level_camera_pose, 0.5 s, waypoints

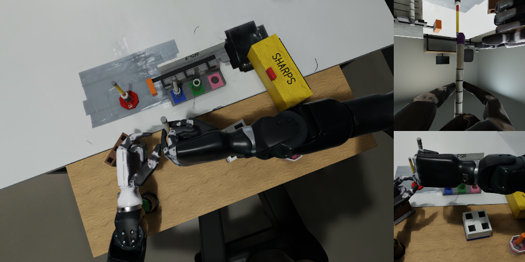R -60 546 92, -72 30 62, -65 0 -76, 9, tips 5 103 174, 7 134 190, -8 97 125, -27 96 127, -46 99 126. L -93 608 74, 69 -47 55, -63 -1 78, 25, tips 37 98 157, 39 148 166, 38 104 105, 57 107 99, 74 111 95. Camera 841, 0 99 16, 100 0 0
R485636273428530562435500424009t500500500i500500500m500500500r500500500l500500500 L477652268569453555437499578025t500500500i500500500m500500500r500500500l500500500

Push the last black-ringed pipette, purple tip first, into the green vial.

R497660299460531586409501458000 L473650278579496561439487578004t500506498i499489497
